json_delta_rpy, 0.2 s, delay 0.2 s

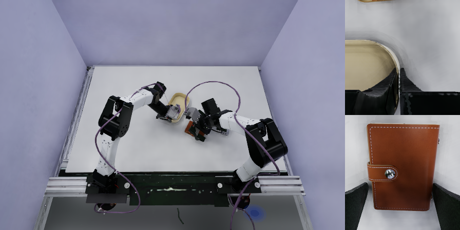R 279 -141 18, 21 45 -87, 89 -45 -1, 85. L 344 14 23, -25 -67 -70, -88 46 -12, 3. Camera -164 13 953, 50 -1 -86, 0 -100 1

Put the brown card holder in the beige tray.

{"right": {"position": {"x": -0.2, "y": -0.1, "z": -0.4}, "rotation": {"roll": 0.1, "pitch": -0.1, "yaw": 0.0}, "grip": 0.53}, "left": {"position": {"x": 0.1, "y": -0.8, "z": -0.6}, "grip": 0.00}}
